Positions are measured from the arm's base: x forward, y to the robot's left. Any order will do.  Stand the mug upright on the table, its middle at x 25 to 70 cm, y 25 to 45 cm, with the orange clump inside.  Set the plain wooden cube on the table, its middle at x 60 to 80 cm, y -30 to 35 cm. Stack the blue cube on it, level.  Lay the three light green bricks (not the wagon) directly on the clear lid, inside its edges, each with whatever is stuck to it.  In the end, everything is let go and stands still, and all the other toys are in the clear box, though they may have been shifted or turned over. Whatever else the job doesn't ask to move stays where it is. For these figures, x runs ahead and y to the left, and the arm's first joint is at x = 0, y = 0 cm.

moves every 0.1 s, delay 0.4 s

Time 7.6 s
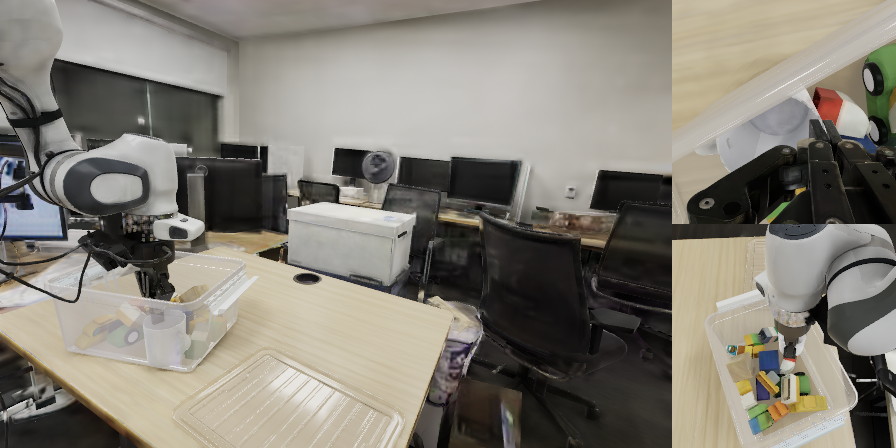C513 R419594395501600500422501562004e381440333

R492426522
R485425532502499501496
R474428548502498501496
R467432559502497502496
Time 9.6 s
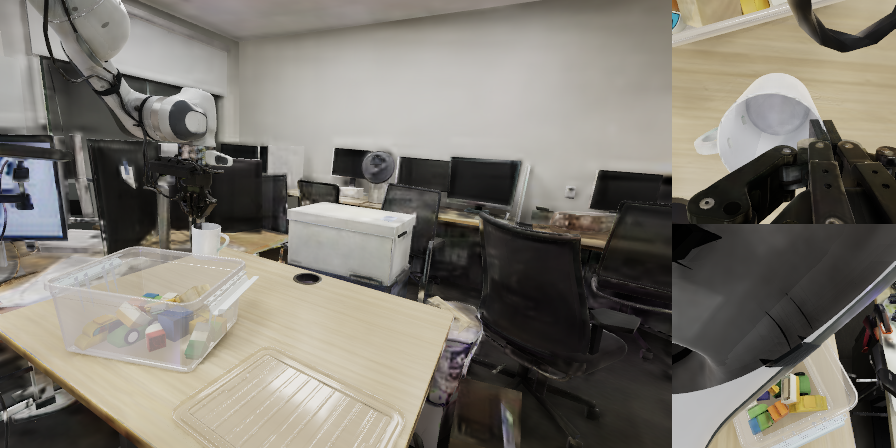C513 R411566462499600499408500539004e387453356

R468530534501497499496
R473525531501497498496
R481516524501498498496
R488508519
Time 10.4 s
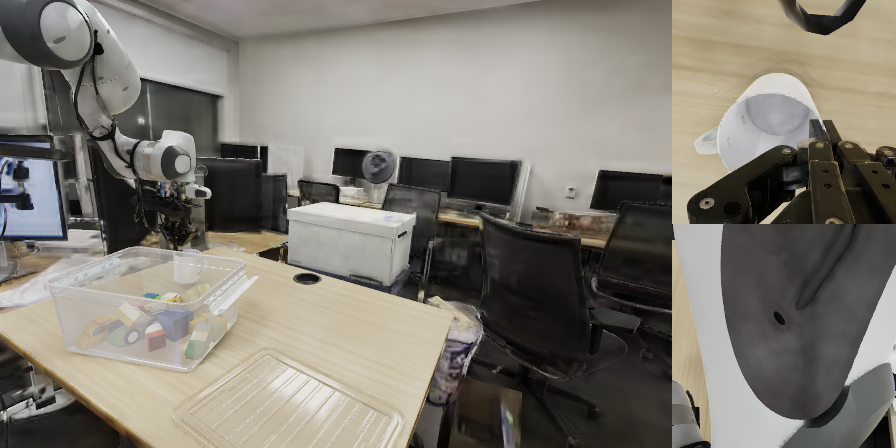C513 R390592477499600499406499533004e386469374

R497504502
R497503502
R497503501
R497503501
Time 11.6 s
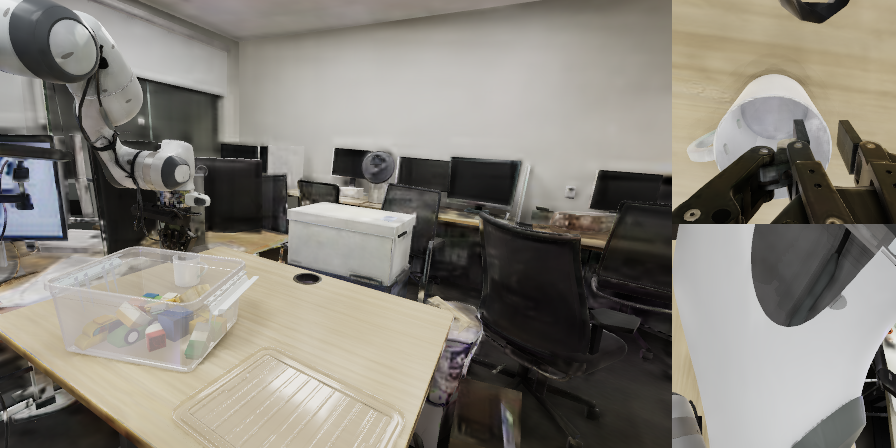C513 R389597479499600500406499533029e386473376

R502493498
R500497496
R499500496
R499502496
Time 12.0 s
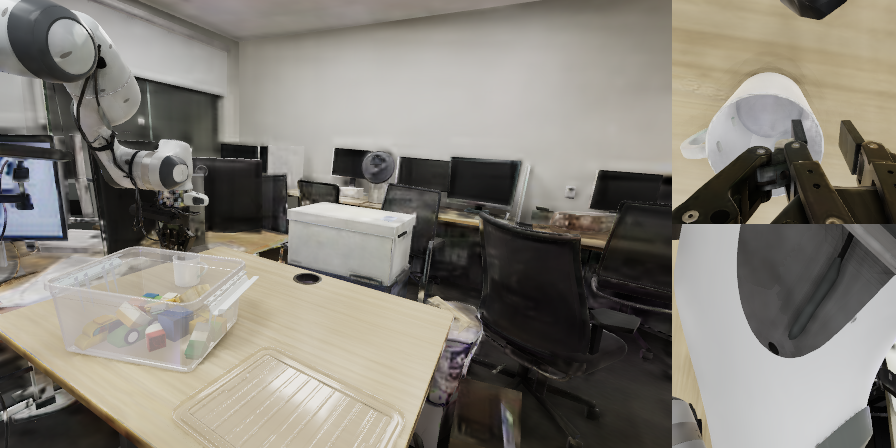C513 R388596480500600501405500532030e385473376

R499502498
R499502499
R499501499
hold
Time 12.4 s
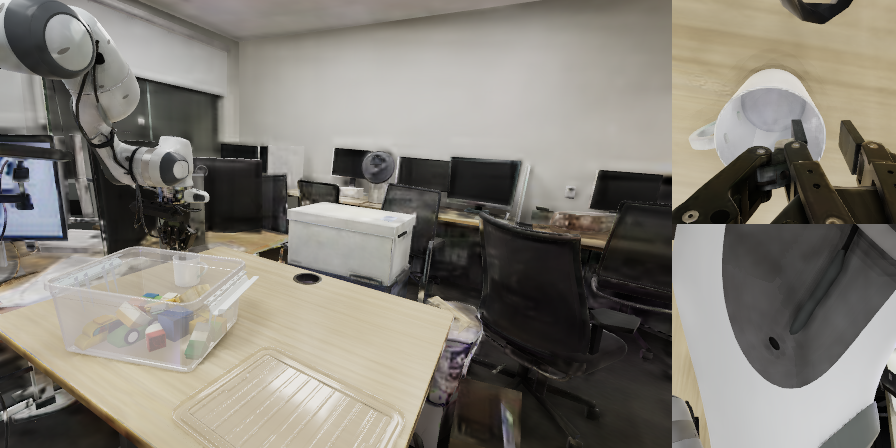C513 R389595479500600500405500532030e385472376

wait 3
R498491497
R498480493
R501468488
R505458482
R515449471501500502516
R525445460501500502516
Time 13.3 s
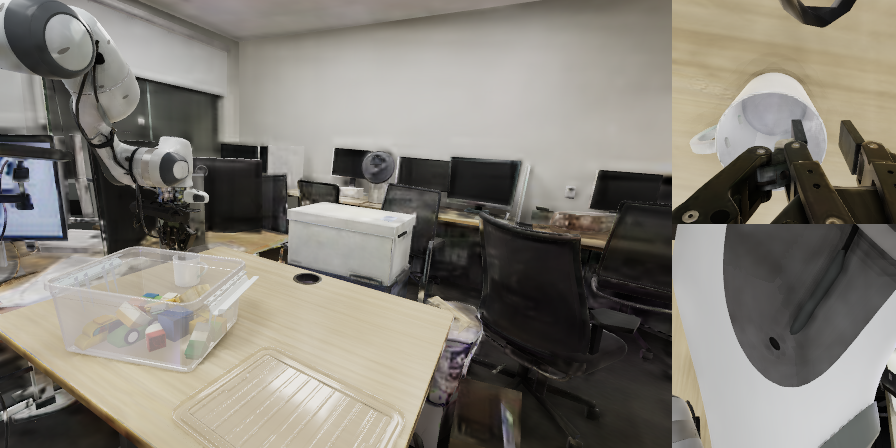C513 R389595479500600499405501532030e384471375

R532444442501500503521
R535445427501500503509
R537453420501500504523
R539461419501500503518
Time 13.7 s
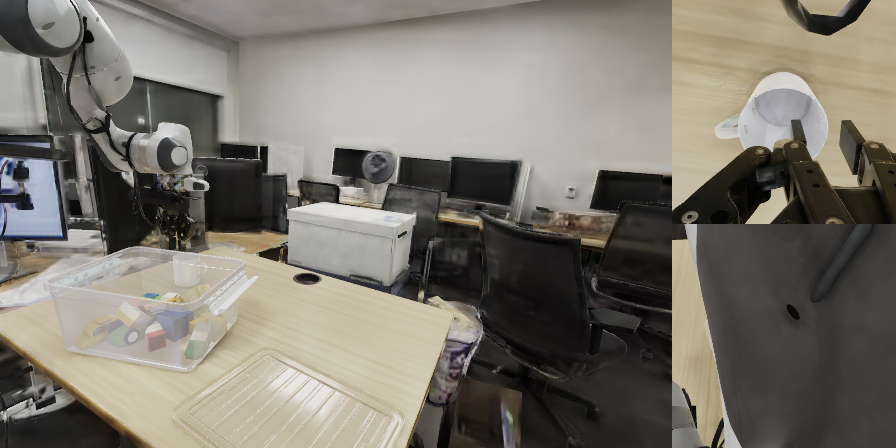C513 R392584476501600500405501531037e384464370

R540478418501499503533
R540492418501499503521
R536514428502500503517
R533531440503500502506
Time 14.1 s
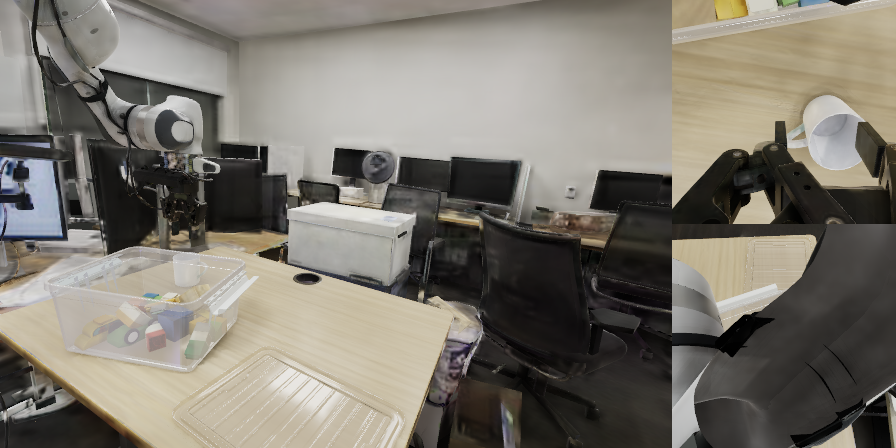C513 R405569458498600500405498530059e384451355

R523546457504500501500
R516554471504500501500
R507547482503500501500
R503540489503500502500
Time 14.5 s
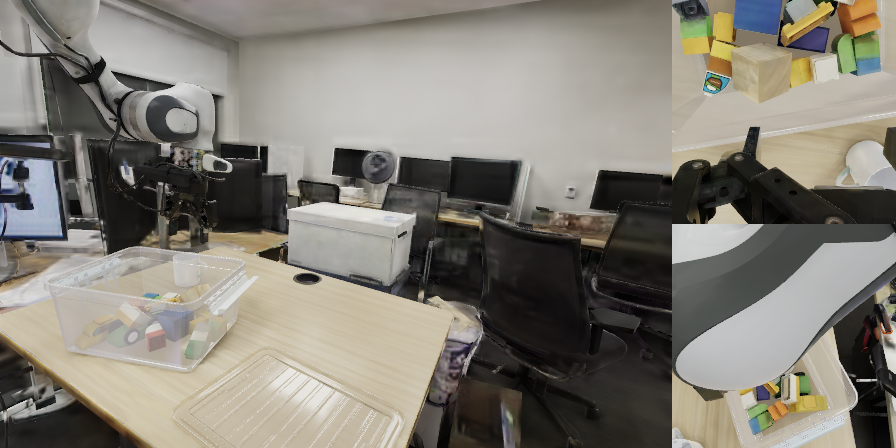C513 R418568435495600499404496529086e382443341

R502524497503500501500
R503511503503500501500
R503503506503501500500
R503499508503501500500
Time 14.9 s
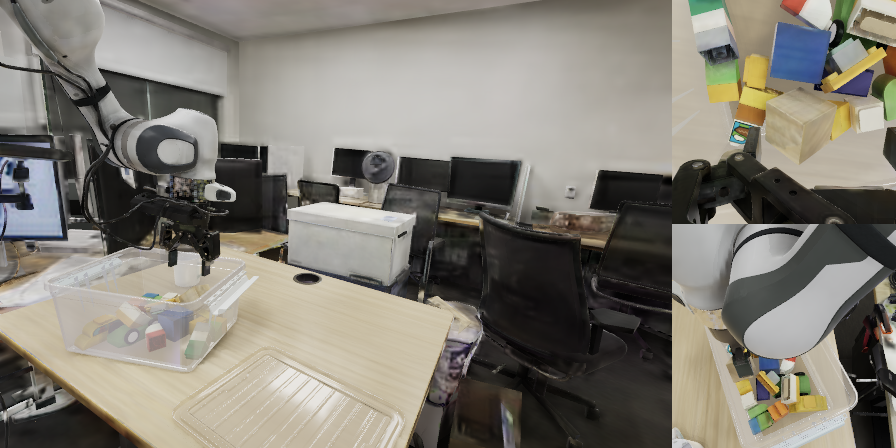C513 R423582422494600500404495528086e385444341

R503499508503501500500
R503499508503501500500
R503499507
R502500505
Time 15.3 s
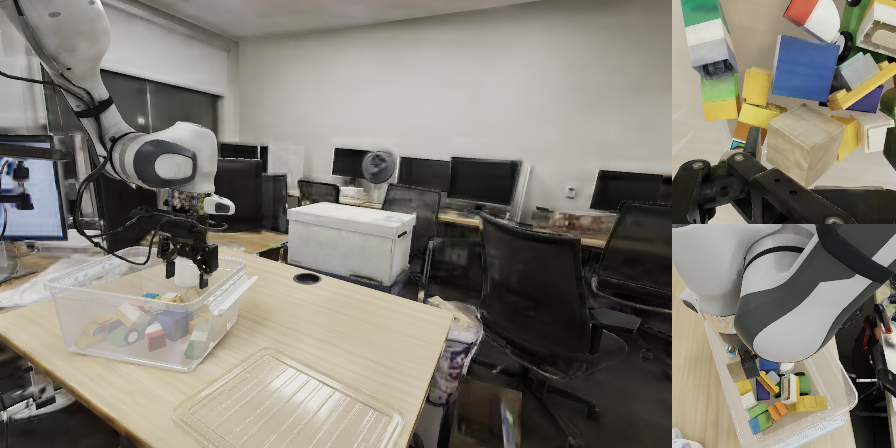C513 R423587420493600500404494528086e387445342

R501500503
R500501503
R499501502
R499501502
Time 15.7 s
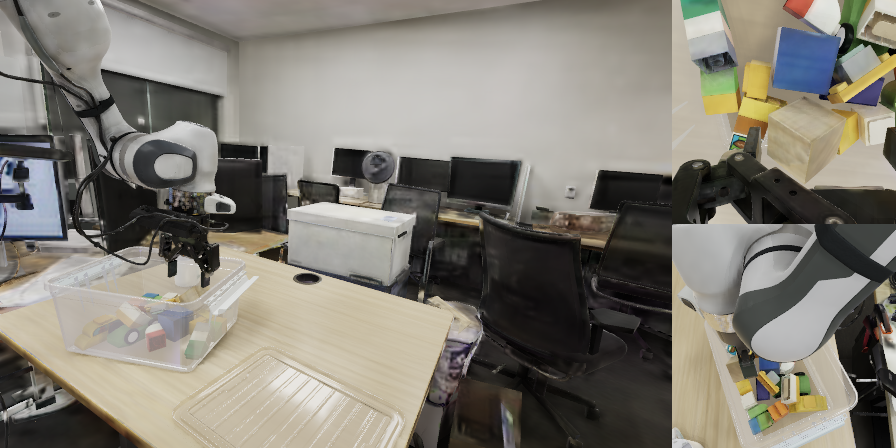C513 R424586421494600502404493529086e387445342

R500501502
hold
hold
hold
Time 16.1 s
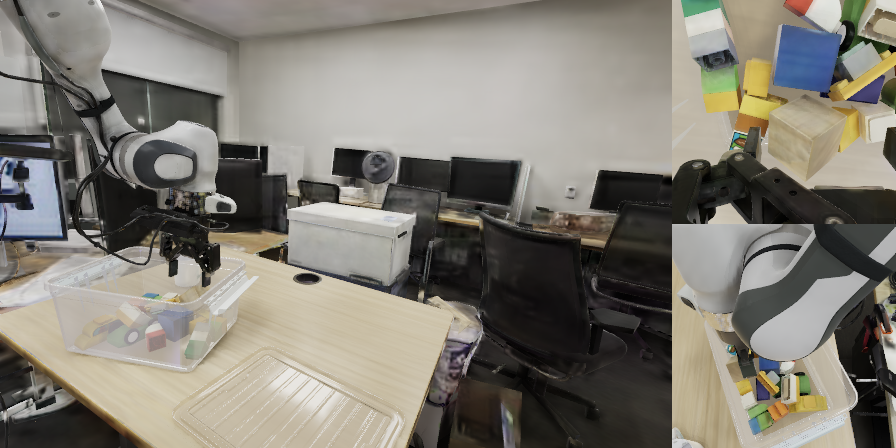C513 R424586422494600502404493529086e387445342

hold
hold
hold
hold
hold
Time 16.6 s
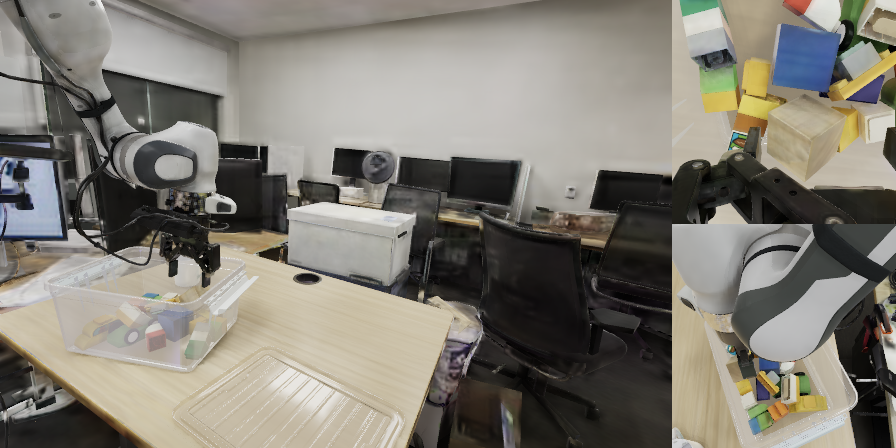C513 R424587422493600502404493529086e387445343

hold
R500507501
R502515503
R502523503500501499500
R502528503
R501528501
R501524500
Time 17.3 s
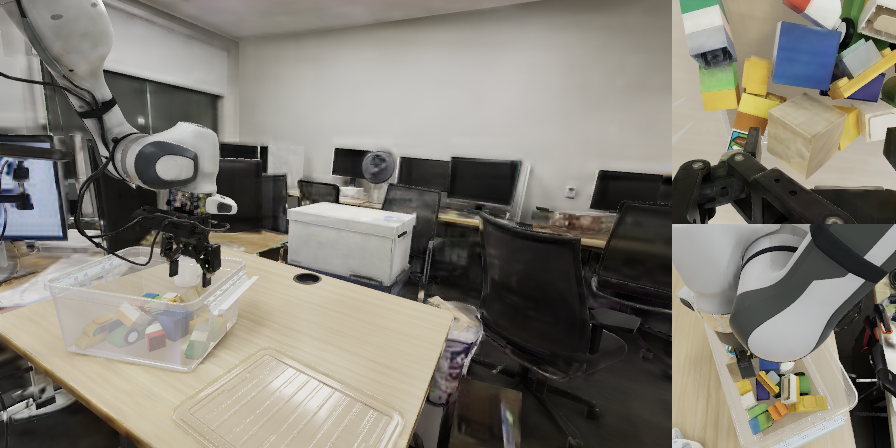C513 R424587422493600502404493529086e388445343

R502520500
R503517500
R502515498
R501515496
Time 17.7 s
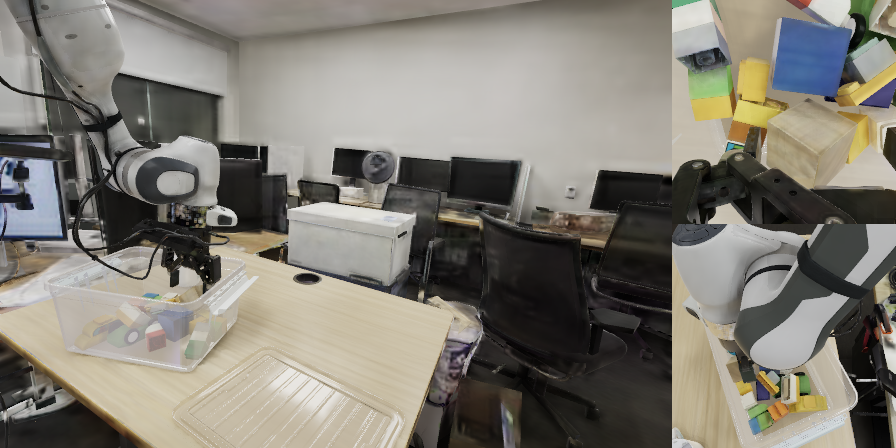C513 R423594423493600503405492529086e391448347

R502511496
R502507496498500497500
R502503497498500497500
R503500498498500497500
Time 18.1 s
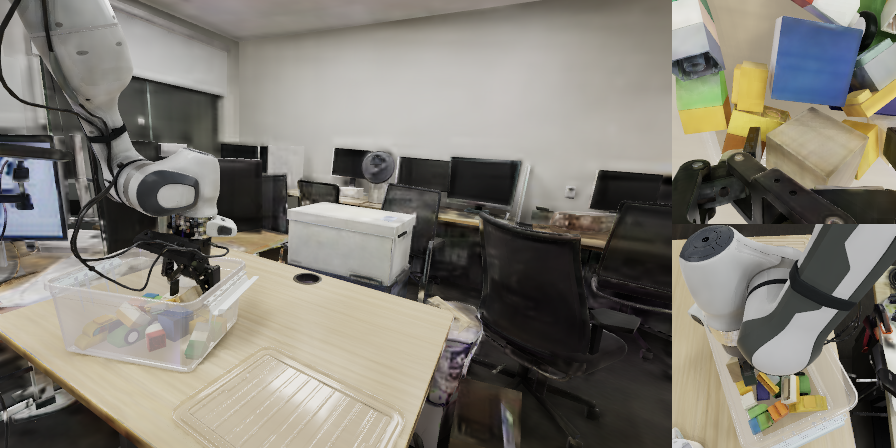C513 R423599423492600503405491530086e393450350

R503499498499500497500
R503500498499500497500
R502500498
hold
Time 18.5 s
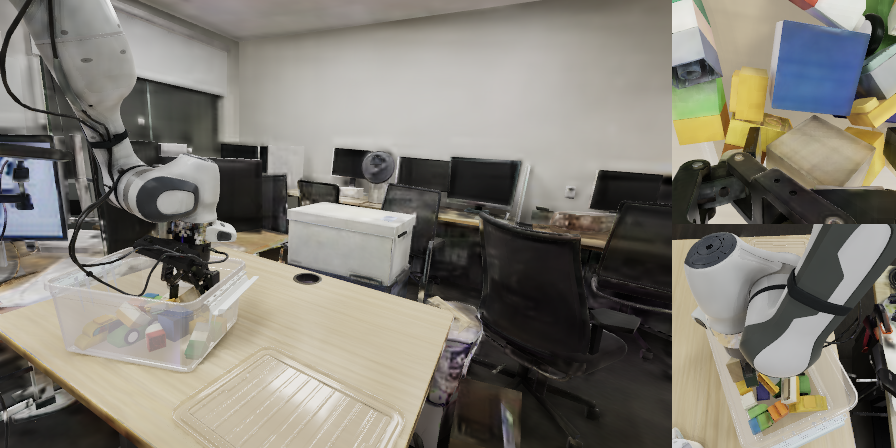C513 R423602422492600503405491530086e394452351

hold
R500499498
R500499498
R500499498
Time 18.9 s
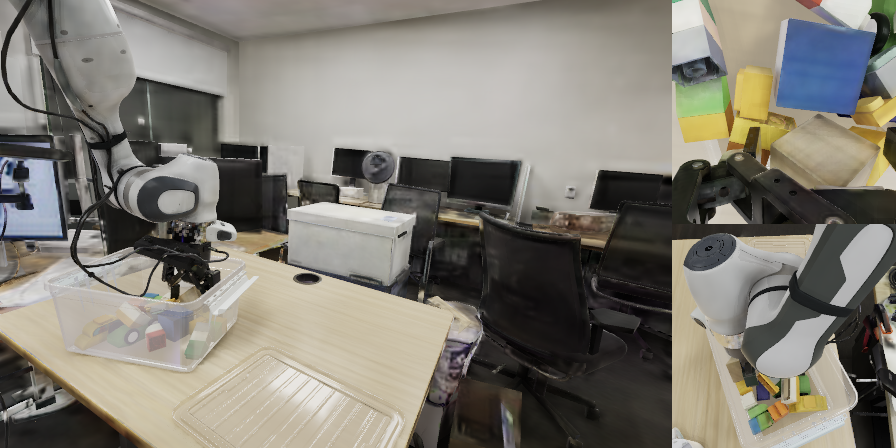C513 R424602422493600503405493530086e394452351

R499499498
R499499498
R499499498500500500460
R499499498500500500460
R499499498500500500460
R499499498500500500460
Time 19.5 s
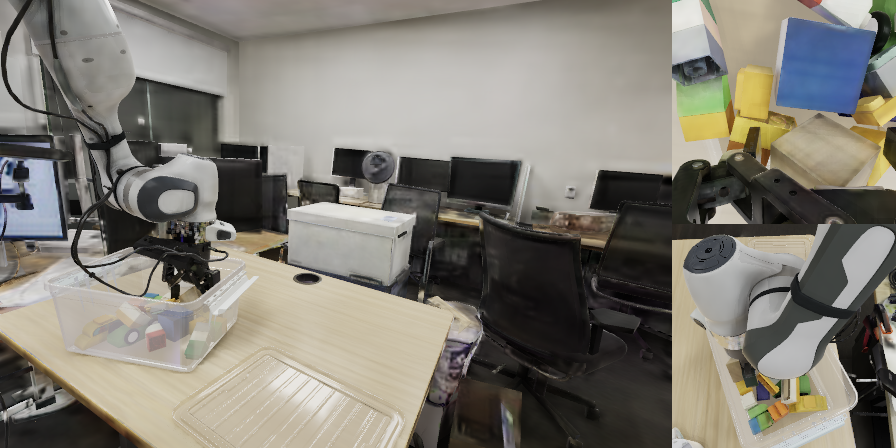C513 R424602422494600502405494530086e393452352

R499499498500500500460
R499499498500500500460
R499499498
R499499498
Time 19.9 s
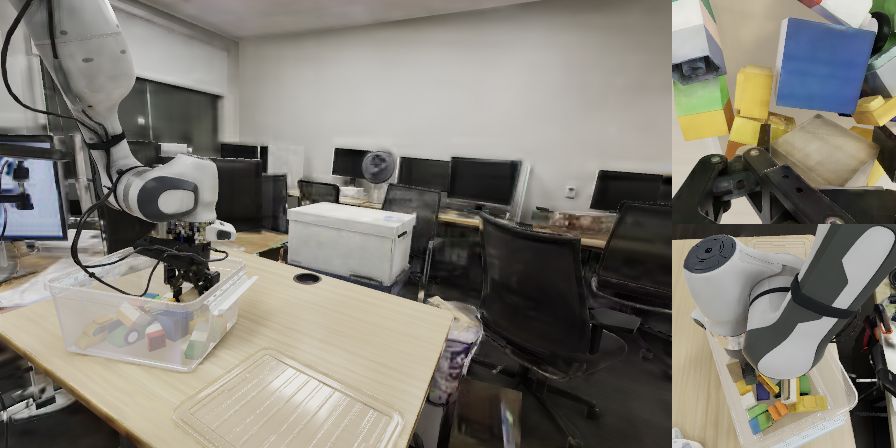C513 R424602422494600502405494530073e393452352

hold
hold
hold
hold
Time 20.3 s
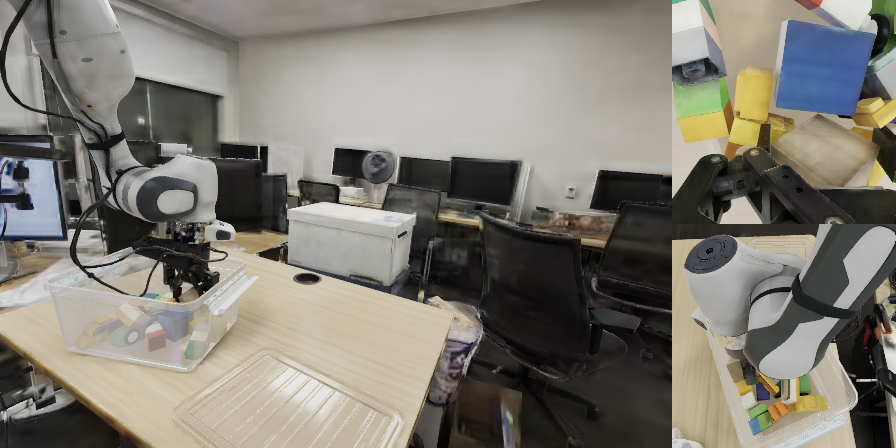C513 R424602422494600502405494530072e393452351

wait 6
R499492497
R498483493
R497472491
R495464488
R494456488
R493451488
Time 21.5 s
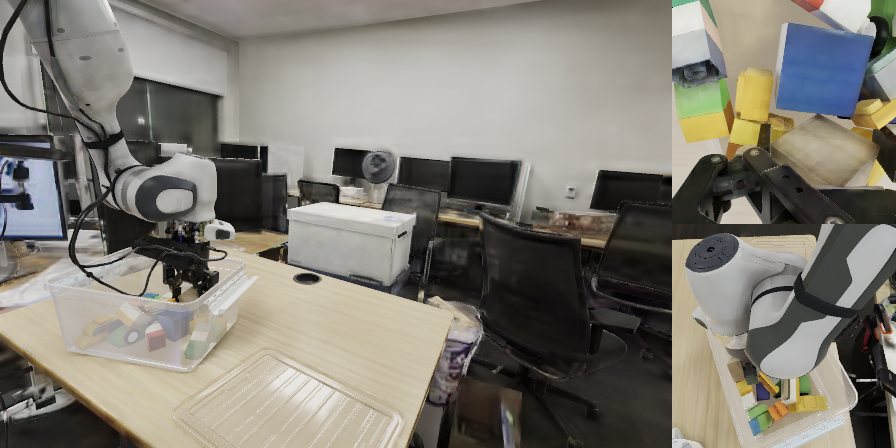C513 R424601422495600503405494530072e392451350

R492443490500498503490
R492436492502497504490
R496427497504495505490
R500420500506492506490
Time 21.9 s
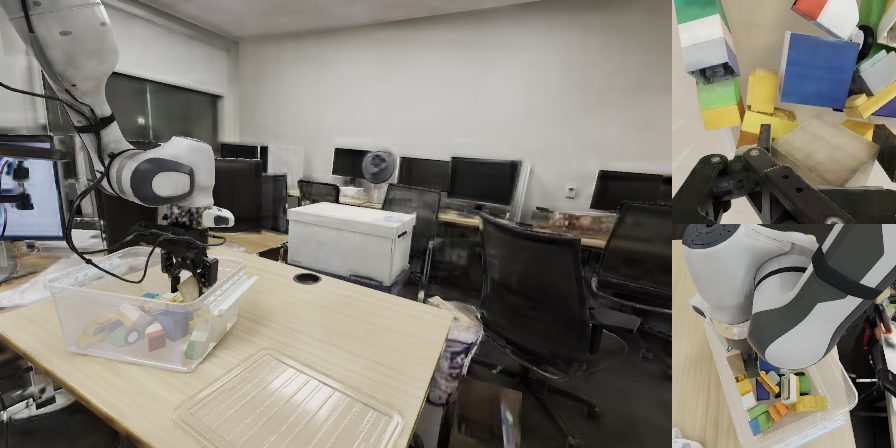C513 R424592420496600503405496530072e388446344

R523435514508490507490
R544451529509489509490
R564474541509489509490
R575493549508489510490
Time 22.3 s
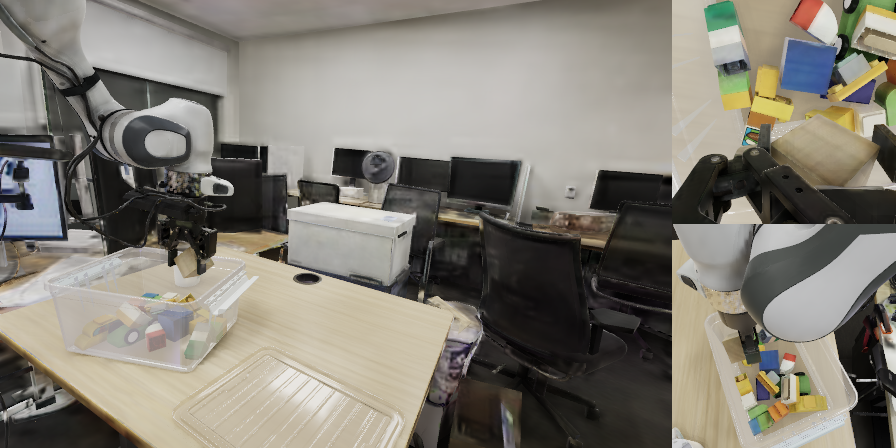C513 R425576418496600503404495529072e381441335

R579512554508489511490
R579523557508489512490
R572536559508489511490
R566544559508489511490
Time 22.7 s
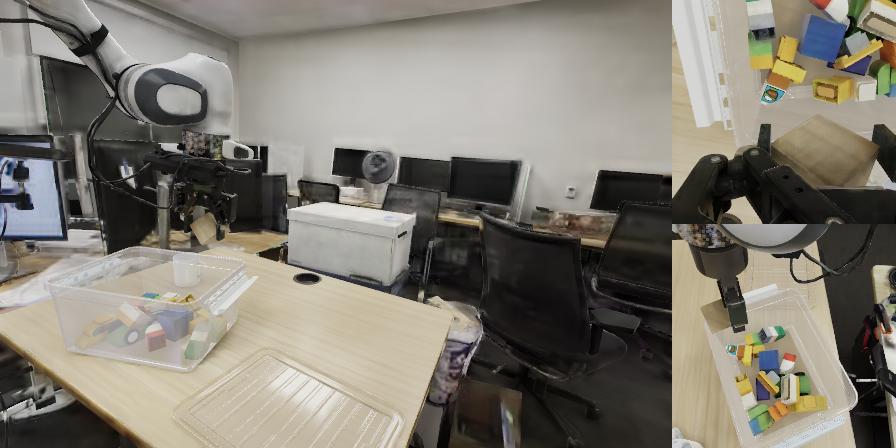C513 R437556421493599510402491518072e379439329

R550554552508490510490
R537560544508490510490
R523565534508491509490
R514566528509491508490
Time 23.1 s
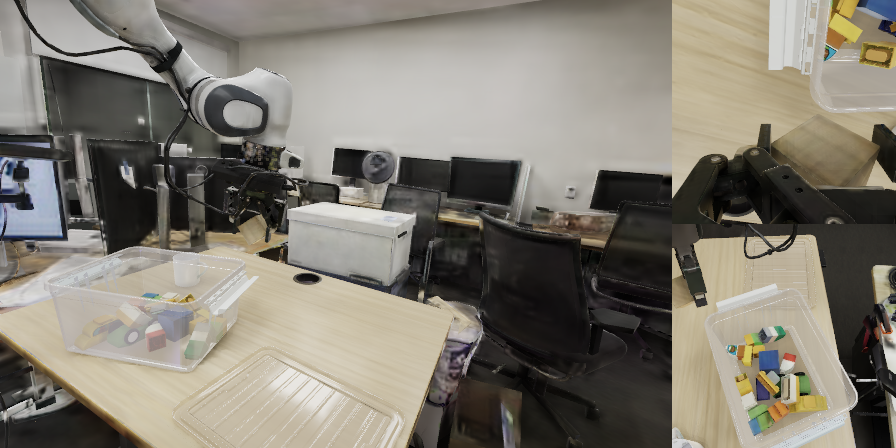C513 R459560431486598515402485508072e395447341

R509565524509492507490
R508564522509492507490
R506556520509493506490
R505548519509494506490
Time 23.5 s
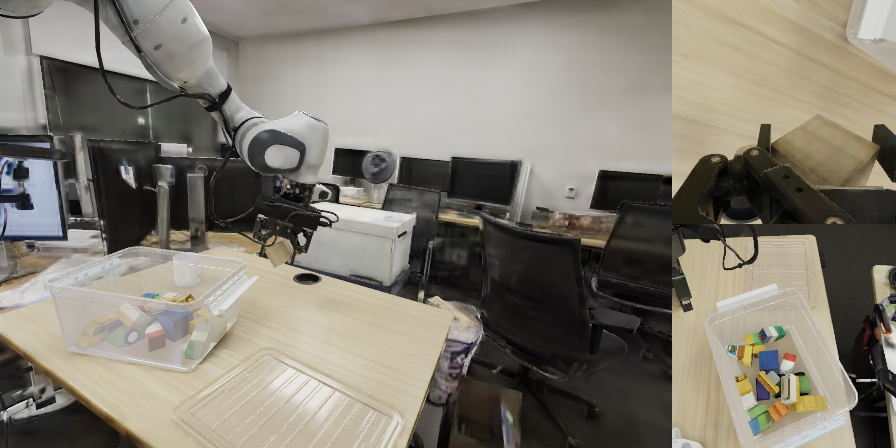C513 R470577439479596518402479499072e410461351

R504537518508496505490
R503528517507498504490
R502522517506499503490
R500521517505499503490
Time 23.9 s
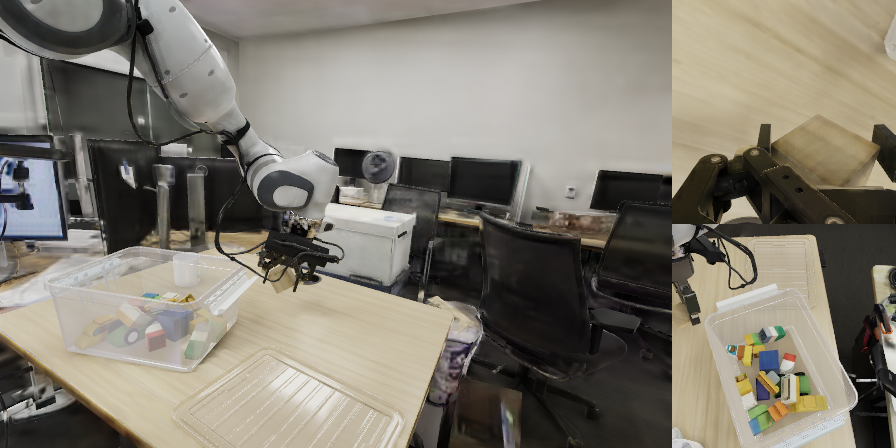C513 R472594440473594520404475492072e417471355

R498521514505499503490
R496523511505499502490
R496520511505499502490
R496516511505499502490
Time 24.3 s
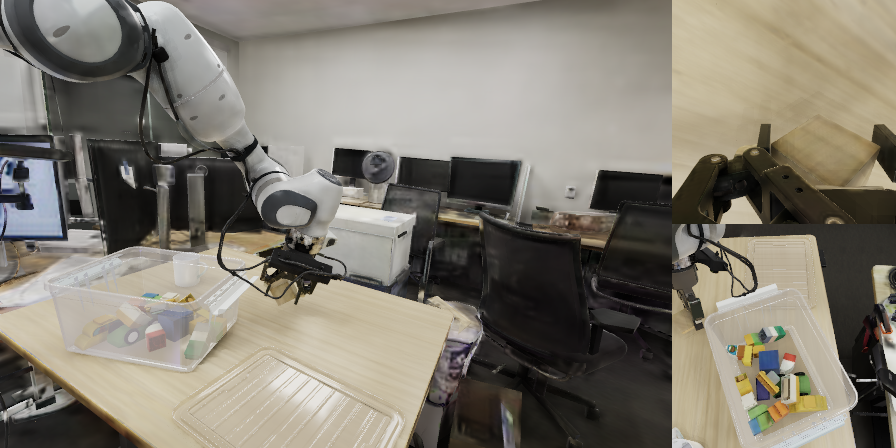C513 R473601441472594521404473489072e421476356

R496512511504499503490
R496509511504499503490
R497508511504499503514
R497508511504499503514
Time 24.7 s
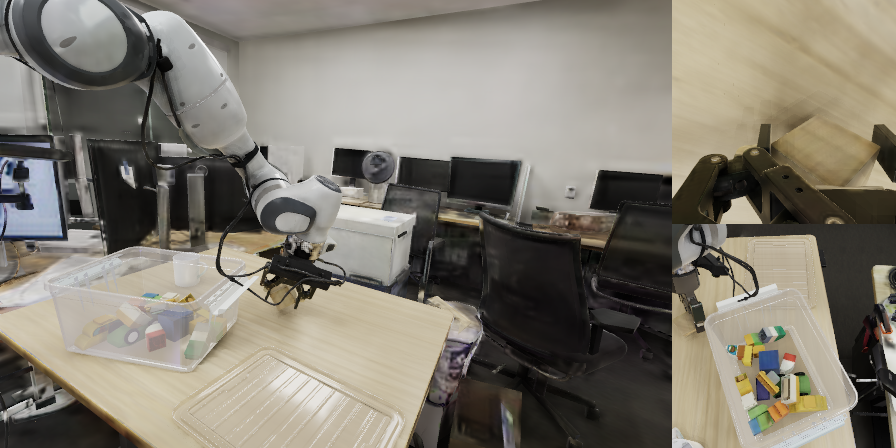C513 R473605441472594521404474489072e422478357

R498508509503499502514
R499507507502500502510
R500505505
R500502503
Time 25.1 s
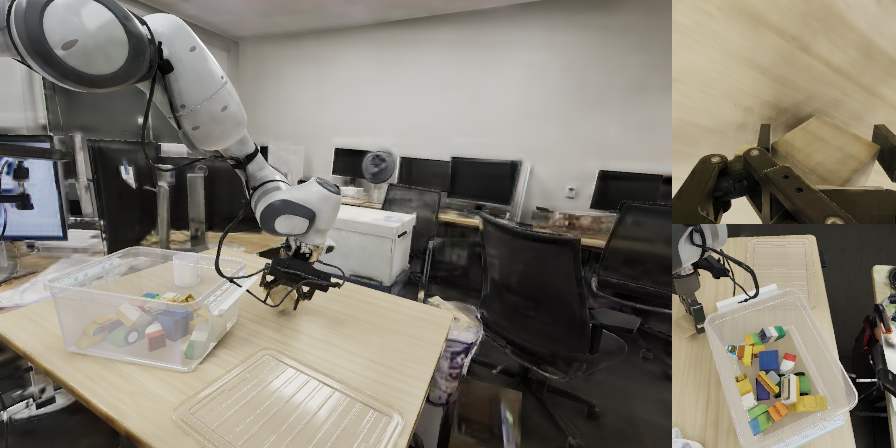C513 R472605441471593522404473489072e422478357

hold
hold
R498498498
R498498498
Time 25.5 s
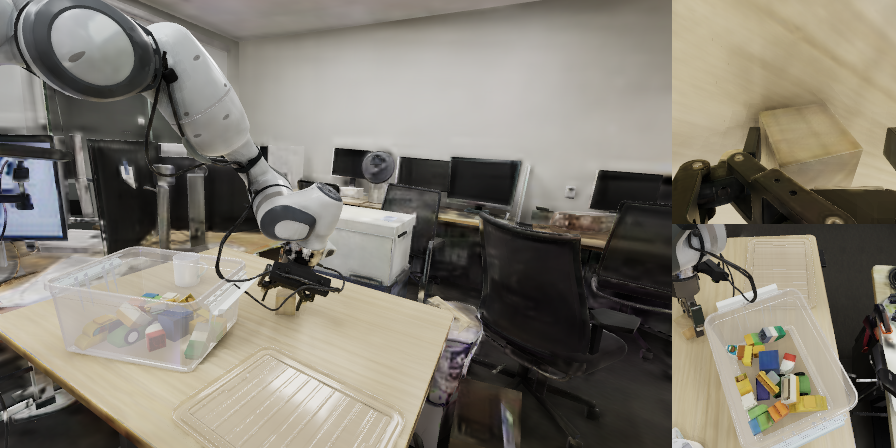C513 R472608444469592525405472488086e423481358

R498499498
R499499498
R499498498
R500498498
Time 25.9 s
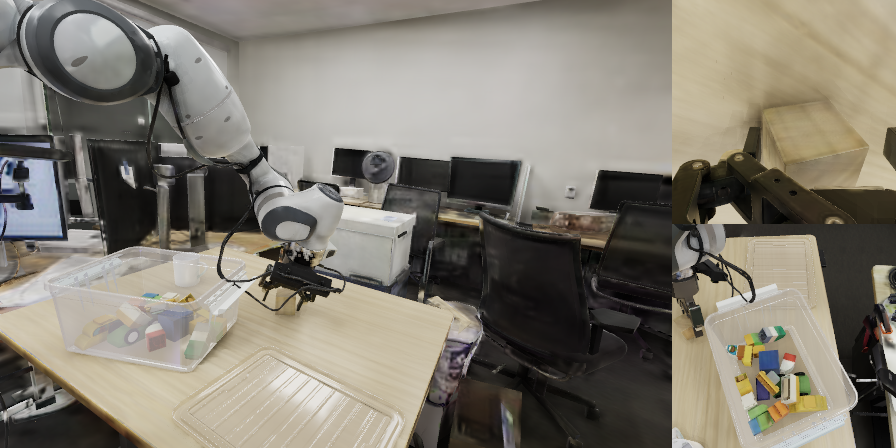C513 R472608444469592525405472488086e423481358

R500498498
R500498499
R500498499
R500499498
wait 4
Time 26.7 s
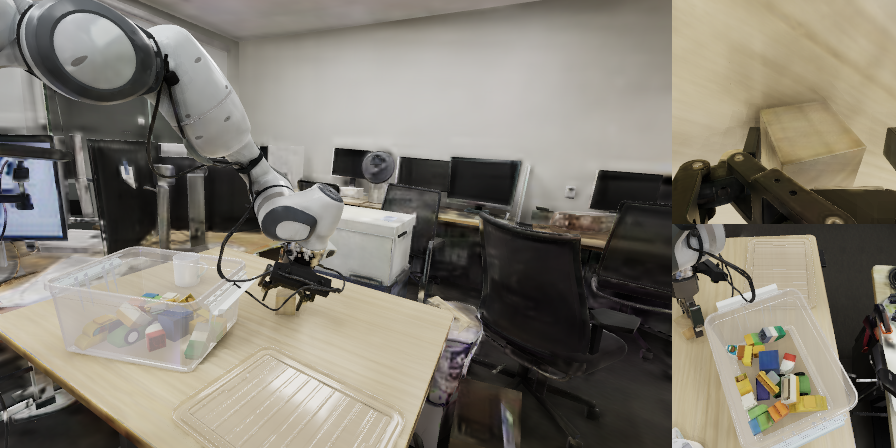C513 R472608444469592525405471487086e423481358

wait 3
R498491495
R497481491
R499469489
R501459488
R499452488500497498500
R496448487500493497500
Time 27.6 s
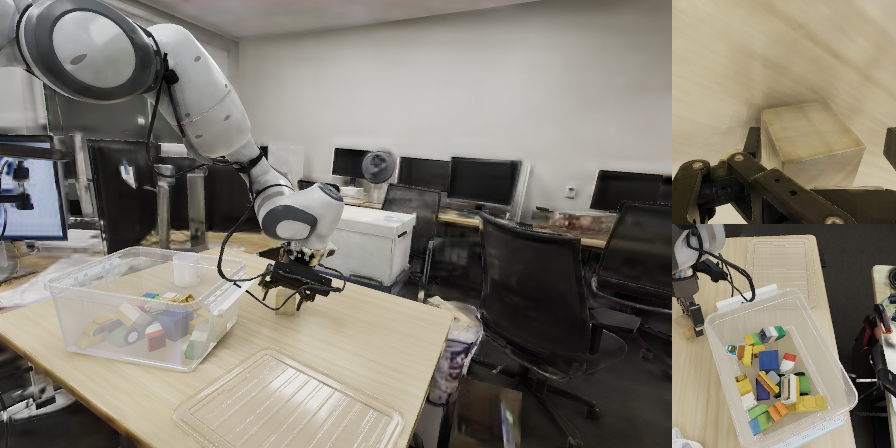C513 R472607444469592525405471488086e423480358

R489439485499487495495
R485431482498481492495
R477429477497475489493
R469430474497472487500
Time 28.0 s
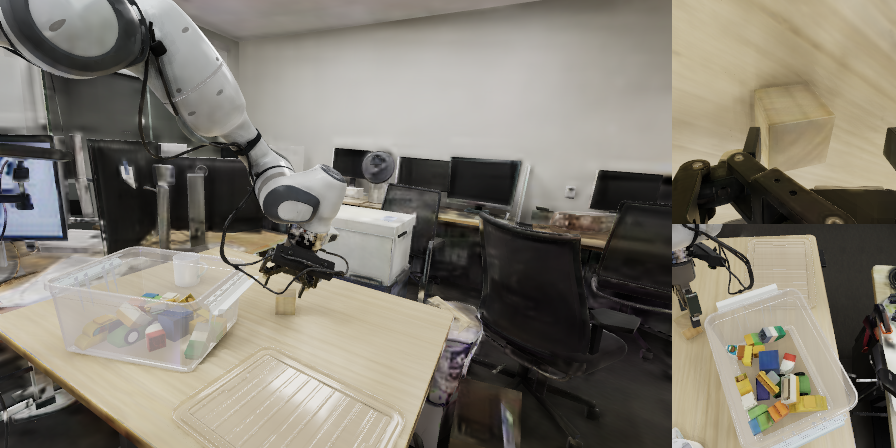C513 R473598442469592524405472487086e420475356

R456448470496470486489
R447467468496469485491
R436490460496469485487
R430505454496469484500
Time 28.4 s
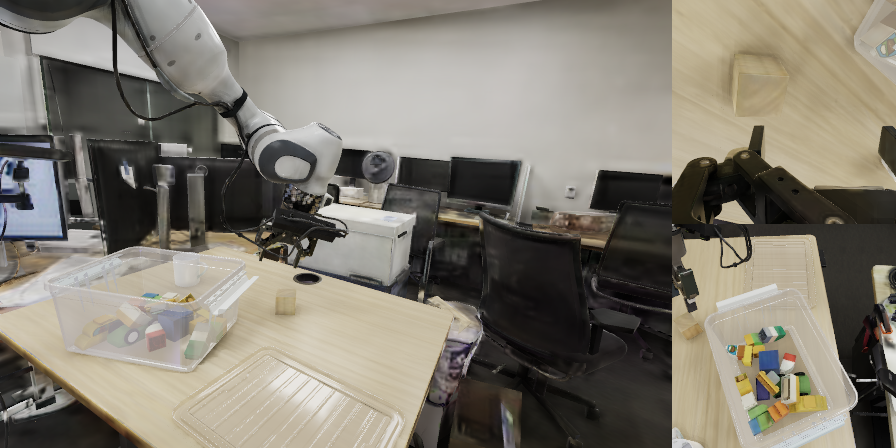C513 R469575440471594520407478470080e412462350

R433520453497470484500
R438528453498471484500
R448537459499473485500
R456543464499474486500
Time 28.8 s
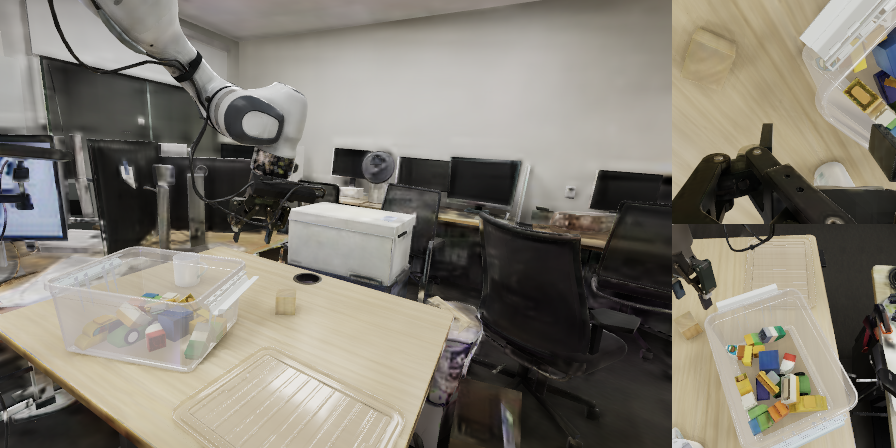C513 R453563432477597510418486444068e398449343

R465547472499476487500
R471549478499477488500
R479540484500481490500
R483531488501484492500
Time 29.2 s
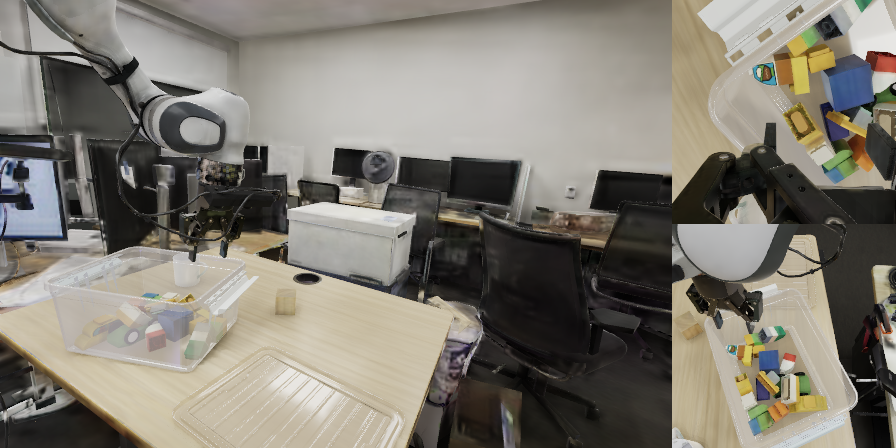C513 R433572420486599503435493425065e386442336

R492519496502489494500
R498510502502492496500
R502504507502494497500
R503501509502495497500
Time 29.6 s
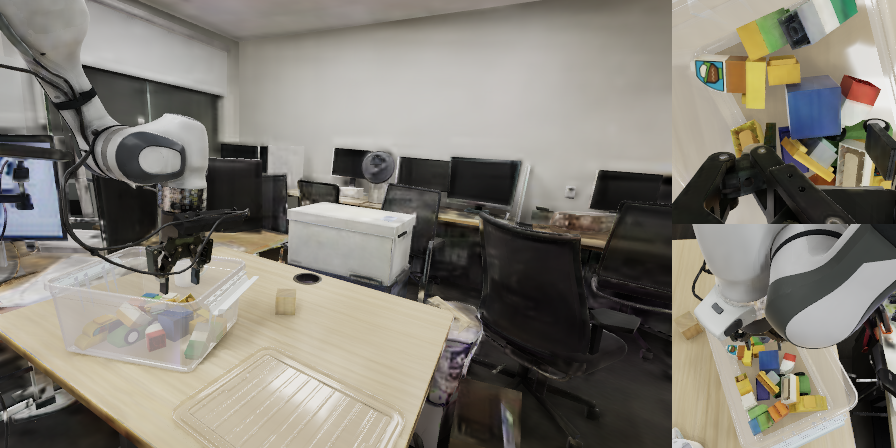C513 R423585410495600499449497414065e383441336

R503501509502495497500
R503501509502495497500
R502502508501497498500
R501502505
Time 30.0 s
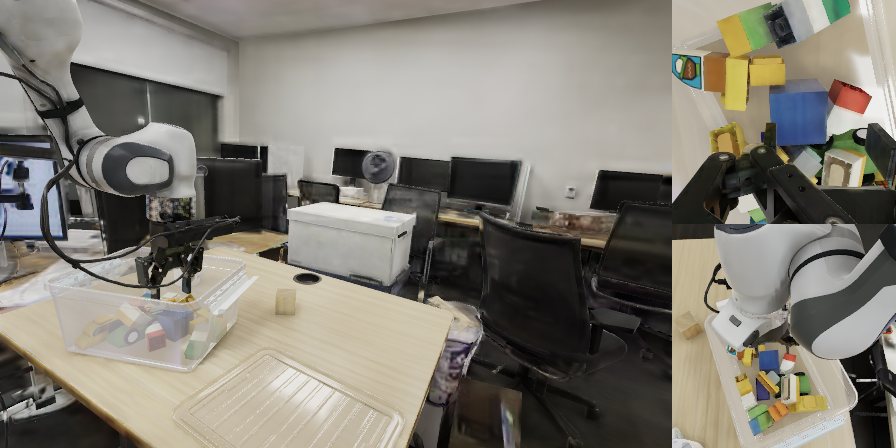C513 R421588408497600499453498412065e383441336

R502502503
R502502502
R503501502
R502500502
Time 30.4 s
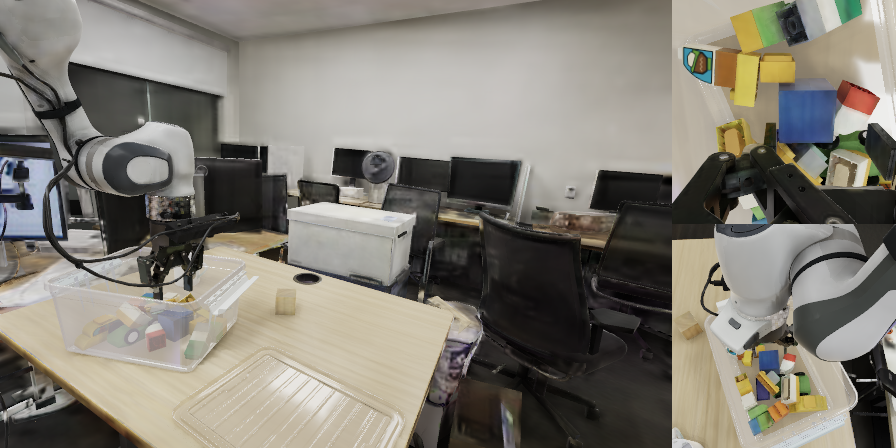C513 R421588410499600500456500410065e383442336

R502499502
R501499502
hold
hold
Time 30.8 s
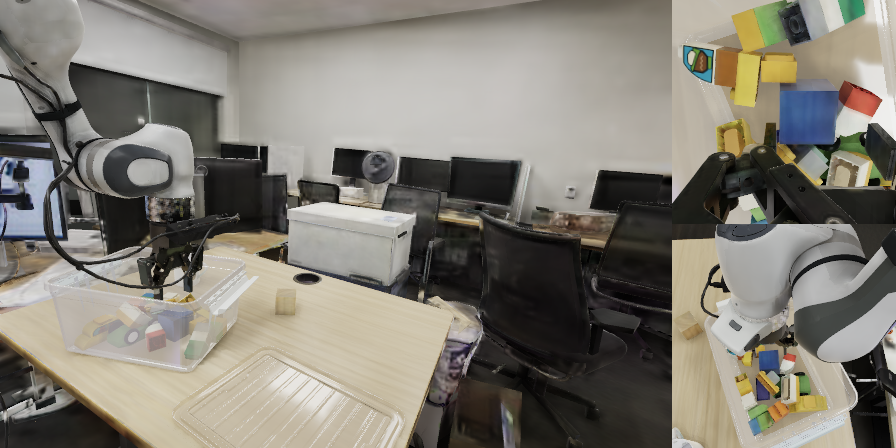C513 R422589410500600500457500410065e383442337

hold
hold
hold
R501507501
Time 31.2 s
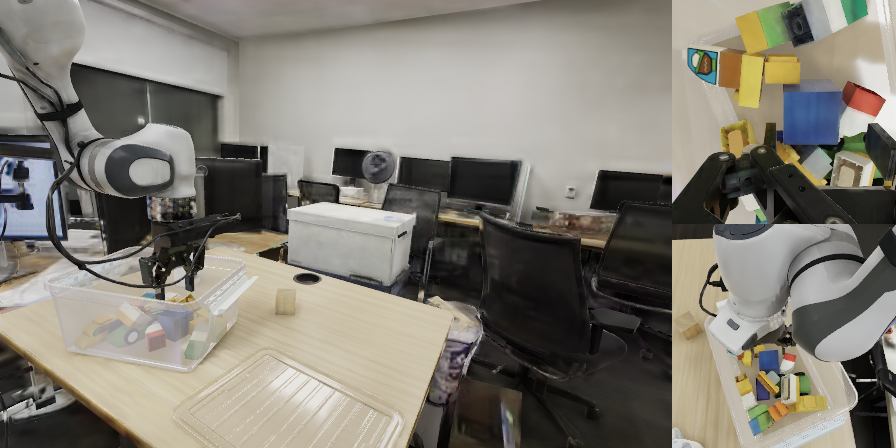C513 R422589410500600501456501410065e384442337

R502514503
R503521503
R503525504
R504525503
R504523502
R503521500
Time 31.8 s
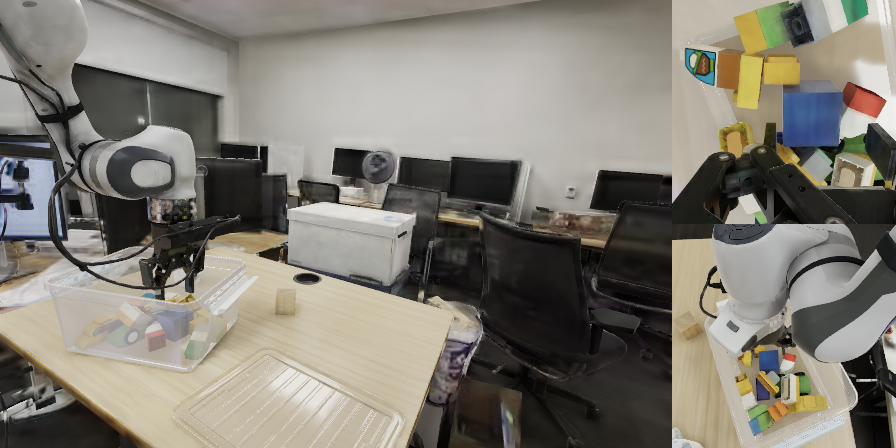C513 R422590410500600500456500410065e385443338

R502518499
R501512499
R501507500
R501502501
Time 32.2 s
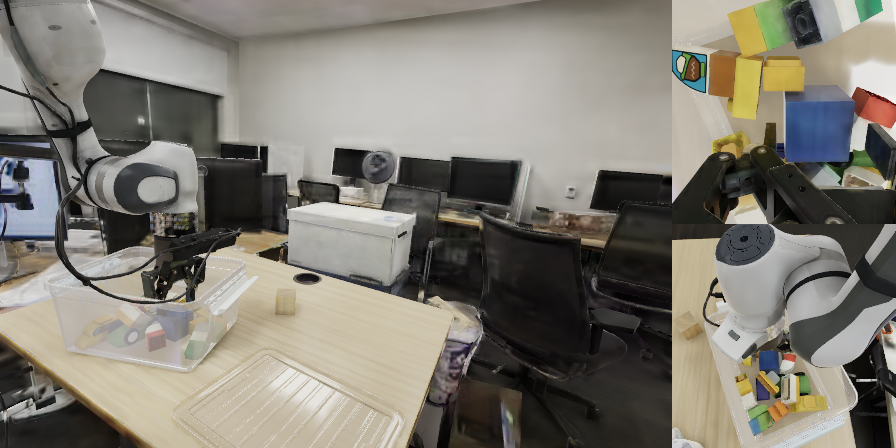C513 R422597411499600499456499410065e389446343

R501500502
R502499502501501499460
R501499501501501499460
R501499501501500499460
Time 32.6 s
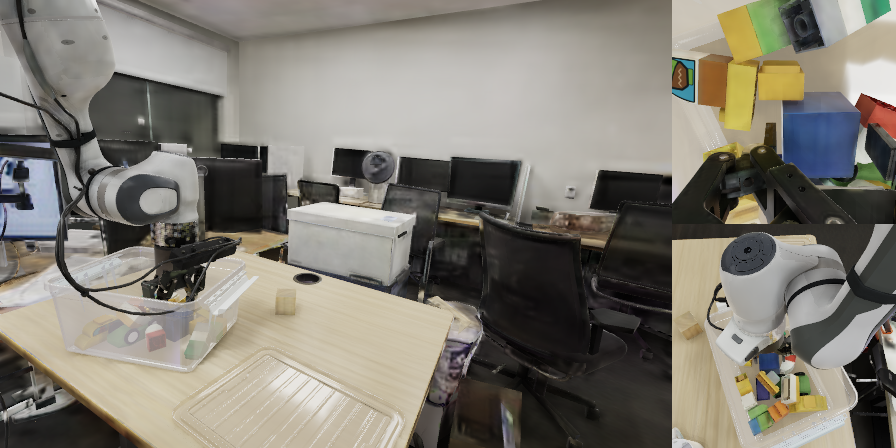C513 R422601410498600499456498410066e392447345

R500500500501500499460
R499500500501500499460
R499500499500500500460
R498500497
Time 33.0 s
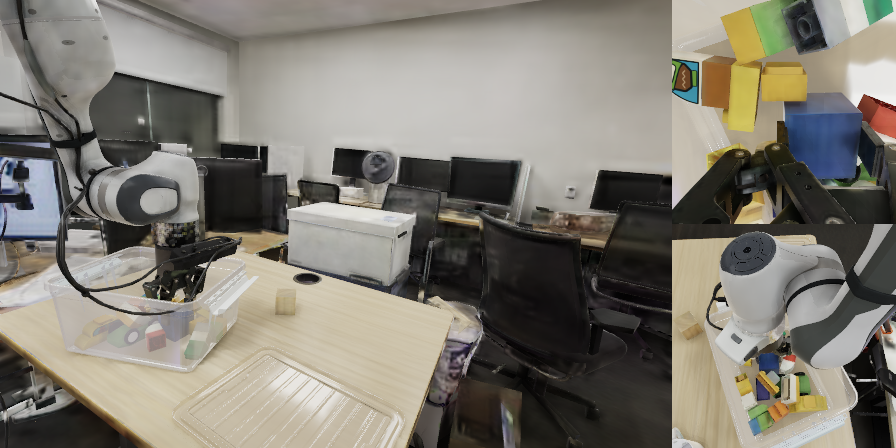C513 R422601411499600500455499410051e391447345

R498500497
R498500497
R498500497
R498500497
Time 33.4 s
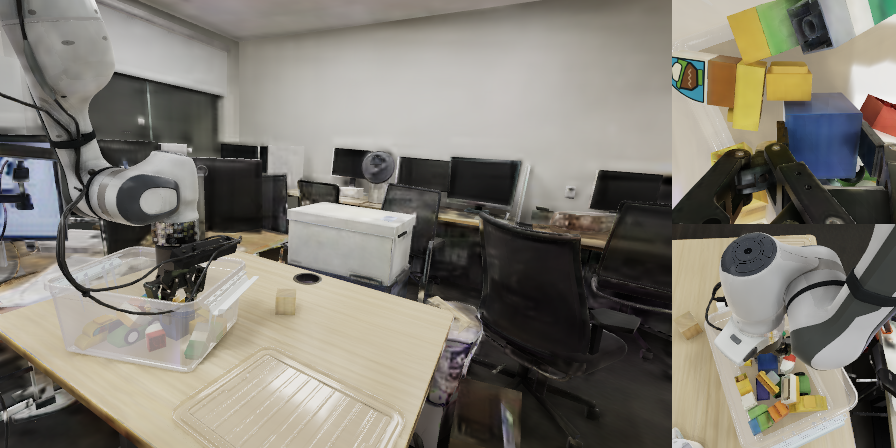C513 R423601411500600500456500410051e391447345

R498500497
R498500497
R498500497
R498500497
R498500497
R498500497
R499500497
R499500497
R499500497
R499500497
R499500498
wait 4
R499491499
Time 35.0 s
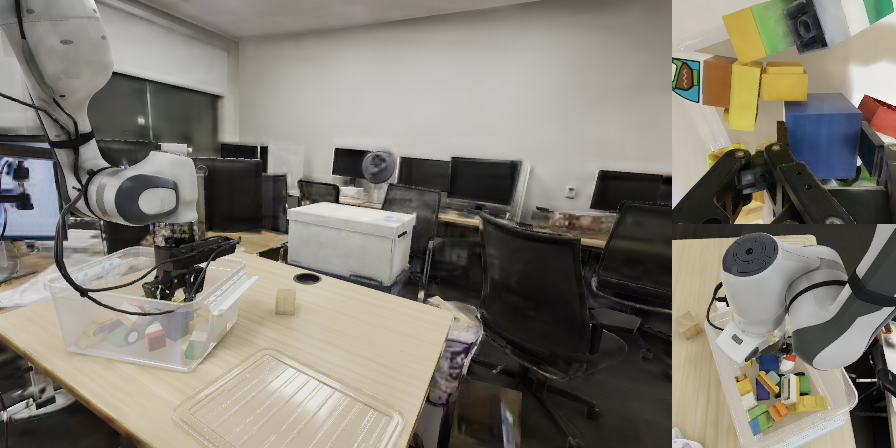C513 R422601410500600500456500410051e391447345

R498482497
R499471498
R503460502
R510449507502504498490
R515442511503509497490
R522430515503515497490
